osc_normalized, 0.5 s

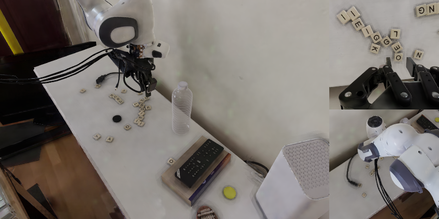R 582 -88 46, -1 1 -100, 24 97 0, 35. Camera 177 -588 575, 51 50 -70, 69 -73 -3

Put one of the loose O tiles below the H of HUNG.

[-0.001, -0.001, -0.001, 0.006, 0.002, 0.000, 0.20]
